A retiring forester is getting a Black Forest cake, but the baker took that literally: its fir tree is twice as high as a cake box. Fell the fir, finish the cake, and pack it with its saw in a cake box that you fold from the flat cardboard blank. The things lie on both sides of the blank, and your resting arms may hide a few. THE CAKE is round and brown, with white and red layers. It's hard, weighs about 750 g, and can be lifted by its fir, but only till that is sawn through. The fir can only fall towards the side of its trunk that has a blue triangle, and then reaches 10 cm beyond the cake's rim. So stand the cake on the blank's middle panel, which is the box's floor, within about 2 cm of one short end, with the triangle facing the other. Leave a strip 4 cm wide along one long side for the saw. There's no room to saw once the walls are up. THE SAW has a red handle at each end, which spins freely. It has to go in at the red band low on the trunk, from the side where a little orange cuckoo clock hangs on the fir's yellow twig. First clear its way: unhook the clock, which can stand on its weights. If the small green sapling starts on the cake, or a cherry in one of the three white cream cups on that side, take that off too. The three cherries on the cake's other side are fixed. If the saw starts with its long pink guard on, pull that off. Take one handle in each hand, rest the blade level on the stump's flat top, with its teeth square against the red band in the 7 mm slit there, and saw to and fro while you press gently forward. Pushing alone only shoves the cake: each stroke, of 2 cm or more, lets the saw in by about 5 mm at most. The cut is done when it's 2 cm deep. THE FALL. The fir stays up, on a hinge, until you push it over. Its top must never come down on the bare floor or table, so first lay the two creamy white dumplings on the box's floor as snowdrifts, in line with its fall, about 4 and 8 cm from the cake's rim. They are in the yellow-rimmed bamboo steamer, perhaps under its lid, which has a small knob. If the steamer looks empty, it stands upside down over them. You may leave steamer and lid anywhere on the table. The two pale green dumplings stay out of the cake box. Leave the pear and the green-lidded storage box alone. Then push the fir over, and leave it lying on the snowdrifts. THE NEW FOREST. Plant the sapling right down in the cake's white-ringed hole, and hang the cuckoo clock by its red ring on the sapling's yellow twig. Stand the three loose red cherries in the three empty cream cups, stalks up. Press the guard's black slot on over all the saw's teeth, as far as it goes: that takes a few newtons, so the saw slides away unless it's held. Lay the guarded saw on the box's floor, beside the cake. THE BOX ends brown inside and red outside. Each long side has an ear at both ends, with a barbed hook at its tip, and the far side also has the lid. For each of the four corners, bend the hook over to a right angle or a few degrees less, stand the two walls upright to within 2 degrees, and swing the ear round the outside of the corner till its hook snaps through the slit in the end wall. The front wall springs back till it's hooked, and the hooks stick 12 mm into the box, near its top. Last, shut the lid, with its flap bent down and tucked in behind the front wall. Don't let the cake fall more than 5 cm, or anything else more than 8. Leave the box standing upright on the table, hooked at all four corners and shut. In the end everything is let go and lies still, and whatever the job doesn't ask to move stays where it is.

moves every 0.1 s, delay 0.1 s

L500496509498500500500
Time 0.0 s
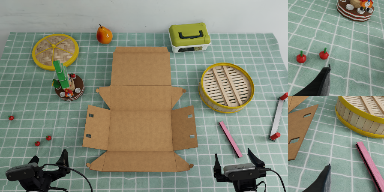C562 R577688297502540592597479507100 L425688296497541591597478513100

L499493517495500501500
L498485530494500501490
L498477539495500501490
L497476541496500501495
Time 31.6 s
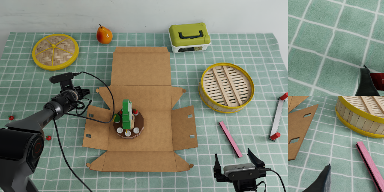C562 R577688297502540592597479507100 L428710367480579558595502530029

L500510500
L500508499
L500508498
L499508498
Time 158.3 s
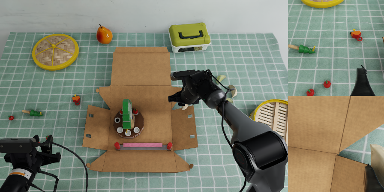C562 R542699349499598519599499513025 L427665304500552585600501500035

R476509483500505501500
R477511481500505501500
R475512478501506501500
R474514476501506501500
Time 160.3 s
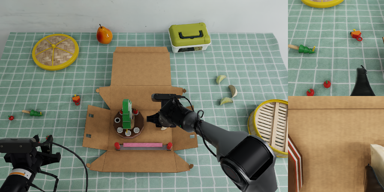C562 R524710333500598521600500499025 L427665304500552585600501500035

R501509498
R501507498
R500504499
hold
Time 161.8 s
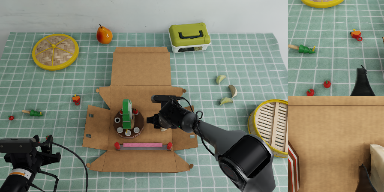C562 R524713333501598520600499499037 L427665304500552585600501500035

R500467499
R500467499
R500472498
R500483497
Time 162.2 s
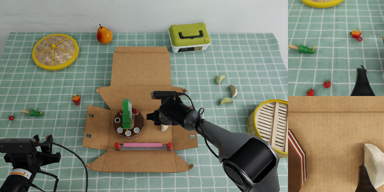C562 R524705333501598521600499499037 L427665304500552585600501500035

R500489497
R499492498
R499493498
R499493498
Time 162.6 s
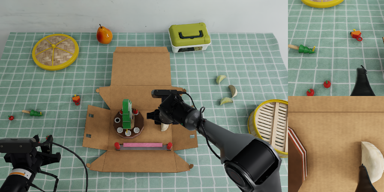C562 R524703333502598520600498499037 L427665304500552585600501500035

R499493498
R499494499
R499496500
hold
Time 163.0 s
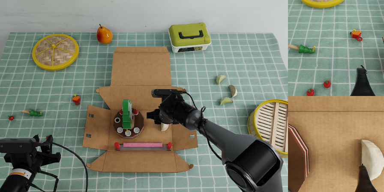C562 R524702333501598520600499499037 L427665304500552585600501500035

hold
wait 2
R508499507
R516498515499500499500
R526497522
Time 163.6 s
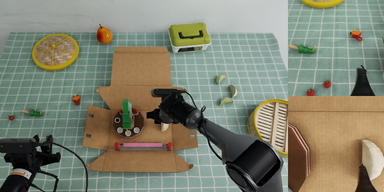C562 R525701334500598520600499500037 L427665304500552585600501500035

R533497527499499498500
R533500526498498498500
R533501525498498498500
R533502523497498498500
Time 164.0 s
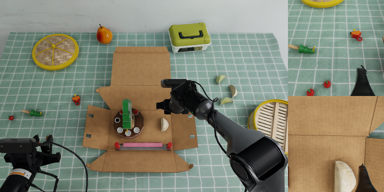C562 R534698342501598520600499501037 L427665304500552585600501500035

R535502523497498498500
R537502523498498498500
R530503517
R532504516498498499506
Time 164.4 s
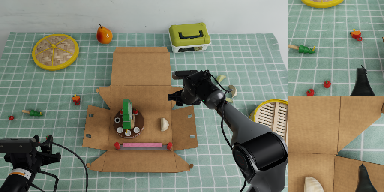C562 R545697349502598519600498503037 L427665304500552585600501500035

R534503517498498499506
R540503518498498499500
R531504513
R532504512498498500500
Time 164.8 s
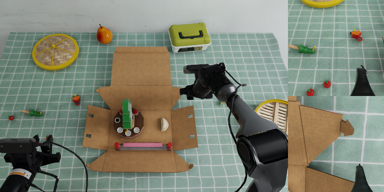C562 R556696355502598518600497506042 L427665304500552585600501500035

R535504512498498500500
R540504514498498500500
R532504510
R532504509498498500500
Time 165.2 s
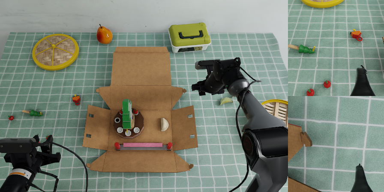C562 R567696359501598518600498508042 L427665304500552585600501500035

R536504508
R542504510499498501500
R533505507
R533505506499498501505
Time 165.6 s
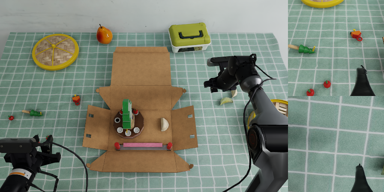C562 R579695362500598518599498510042 L427665304500552585600501500035

R536505506499497501505
R538505506
R531505504
R525506503500499500500
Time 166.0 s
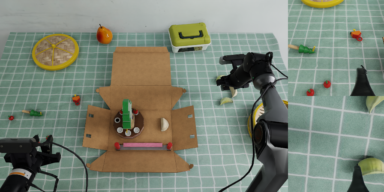C562 R590695364498598518599499513047 L427665304500552585600501500035

R521506503
R520506503500499501500
R519505504
R513506502
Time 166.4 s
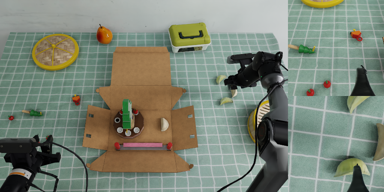C562 R597695365498598519599499515047 L427665304500552585600501500035

R510506501500500500500
R509506501
R511506501
R512506502
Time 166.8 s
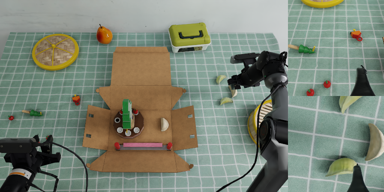C562 R599695365498598519599499516047 L427665304500552585600501500035

R512506502500500501500
R510506502
R507506501
R504506500
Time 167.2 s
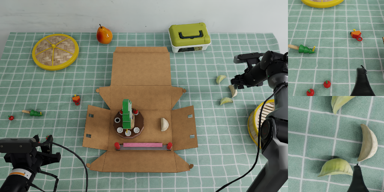C562 R602695366497598520599499516047 L427665304500552585600501500035

R503506500
R503506500
R502505500
R501503500
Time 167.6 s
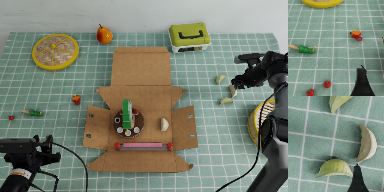C562 R603696366497598520599500516047 L427665304500552585600501500035

hold
hold
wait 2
R500506502500502500500
R500512504500504500500
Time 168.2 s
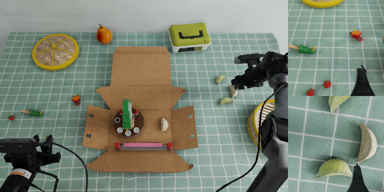C562 R603696366497598519599500516047 L427665304500552585600501500035

R499522508501505500500
R499527510501506499500
R498524508501504499500
R499521507
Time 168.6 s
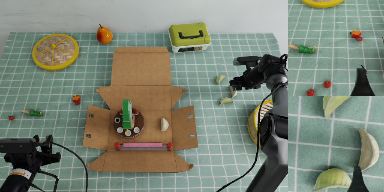C562 R603702368497598519599501510047 L427665304500552585600501500035

R499518506
R499517505
R498515504
R498513503
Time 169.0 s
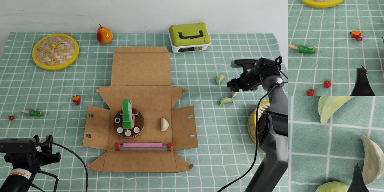C562 R603708369497598520600501509047 L427665304500552585600501500035

R498511503
R498511503
R498511503
R498511503
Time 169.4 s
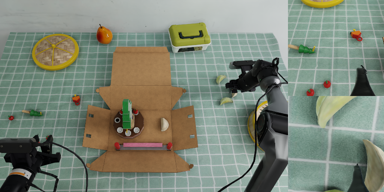C562 R603711370498598520600501509047 L427665304500552585600501500035

R498508502
R498505501
R498503501
R498502501
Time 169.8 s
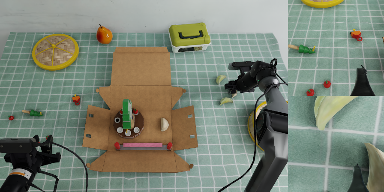C562 R603713370498598520600501509047 L427665304500552585600501500035

R498502501
R498502501
hold
hold
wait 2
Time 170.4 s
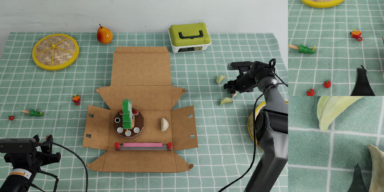C562 R603713371498598520600500509047 L427665304500552585600501500035

R501500499500500500495
R500500499500500500495
R500500500500500500492
R501499500500500500492
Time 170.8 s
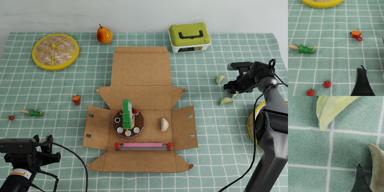C562 R603714370498598520600500509041 L427665304500552585600501500035

R501499500500500500492
R500499500500500500492
R500499501500500500492
R500499500500500500492
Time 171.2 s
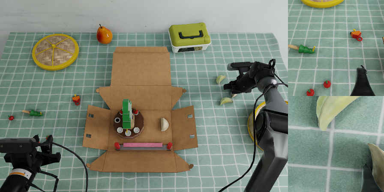C562 R603714370498598520600500509029 L427665304500552585600501500035

R501499500500500500492
R500499500500500500492
R500499500500500500495
R500499500500500500495
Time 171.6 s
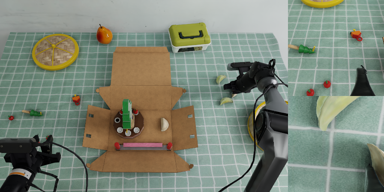C562 R603714370498598520600500509024 L427665304500552585600501500035

R500491500500500500506
R500484500
R500472499
R500463499
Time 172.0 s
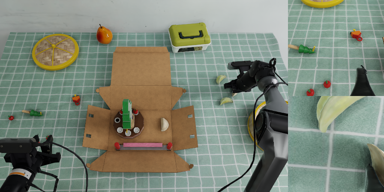C562 R603712371498598520600500509024 L427665304500552585600501500035

R499463498
R499468498
R500480498
R500489498
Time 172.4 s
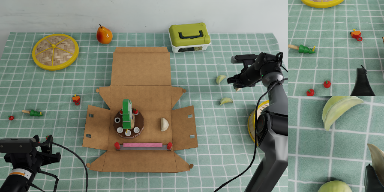C562 R603702371498598520600500510024 L427665304500552585600501500035

R500494498
R500495499
R500495499
R500495499
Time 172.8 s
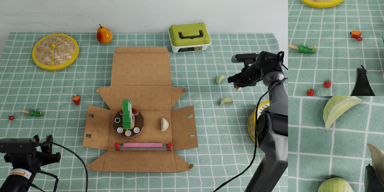C562 R603701371498598519600500510024 L427665304500552585600501500035

R500496500
R500498500
hold
hold
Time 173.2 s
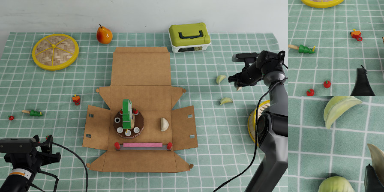C562 R603700371498598520600500509024 L427665304500552585600501500035

hold
R492499497499501500500
R484498494498501500500
R474497491497501500500
R467498488496500501500
R463499486495501501500
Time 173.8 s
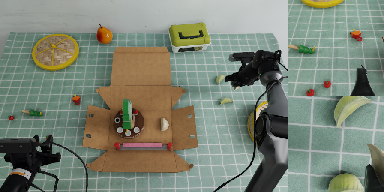C562 R598698369499598519600500508024 L427665304500552585600501500035

R460499484495501500500
R460499484495502500500
R460499483496502500500
R460500483497502500500
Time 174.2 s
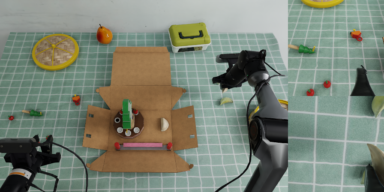C562 R584696365499599515600500507024 L427665304500552585600501500035

R460501482497502500500
R472502488
R472502488
R468503486
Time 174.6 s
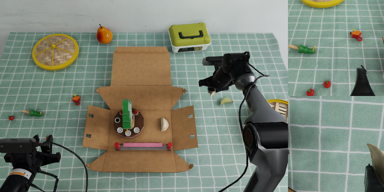C562 R572695361499599513600500506024 L427665304500552585600501500035

R464503484498502500500
R472502489
R472503489
R469503486500502499500
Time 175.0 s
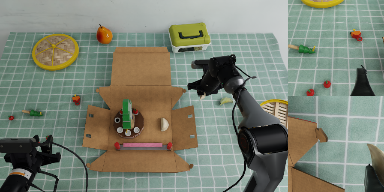C562 R561695357500599511600500505024 L427665304500552585600501500035

R464504484
R472504489
R472504490502501501500
R469504488
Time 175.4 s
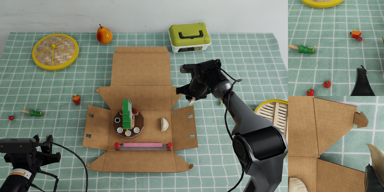C562 R550695352501599511600499504024 L427665304500552585600501500035

R463504485502502501500
R472504489
R472505488502501500500
R470506487503501500500
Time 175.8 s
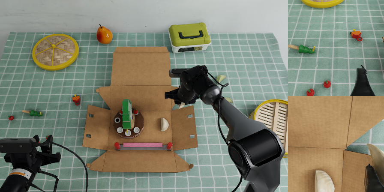C562 R540695348501599512600499503024 L427665304500552585600501500035

R465507484503502501500
R473506488
R473508487
R470510485503501501500
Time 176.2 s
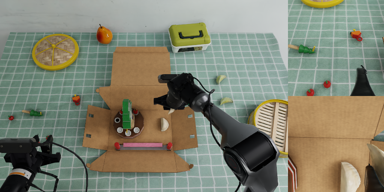C562 R530696343501599515600499501024 L427665304500552585600501500035

R471512484503501501500
R472515484
R474516485502501501500
R477519486502501500500
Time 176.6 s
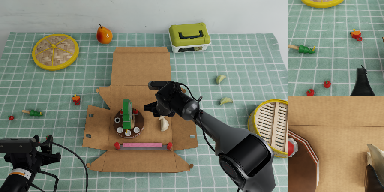C562 R521699338500598518600500501024 L427665304500552585600501500035

R481522487
R487521490
R493522494500500499500
R496522496
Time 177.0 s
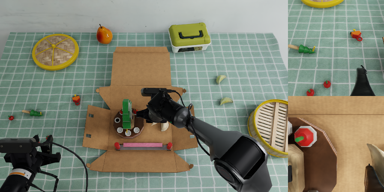C562 R515703334500598520600500500024 L427665304500552585600501500035

R497522498
R498519498
R499517499
R500517499
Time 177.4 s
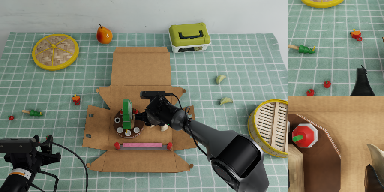C562 R514707333500598520600500499024 L427665304500552585600501500035

R500518499
R500518499
R500517499
R501514498
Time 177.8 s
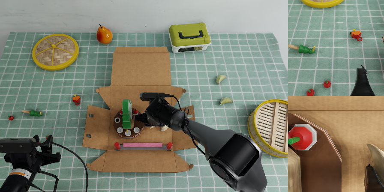C562 R514709333500598520600500499024 L427665304500552585600501500035

R501512498
R501510498
R500509499
R500509499
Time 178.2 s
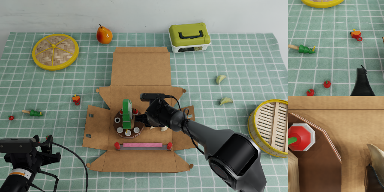C562 R514710333500598520600500499024 L427665304500552585600501500035

R500509499
R500508499
R501505499
R500502499
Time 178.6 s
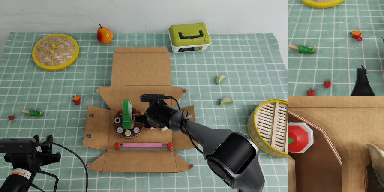C562 R514712333501598520600499500024 L427665304500552585600501500035

hold
hold
R500500500501500500514
R500500500501501500512
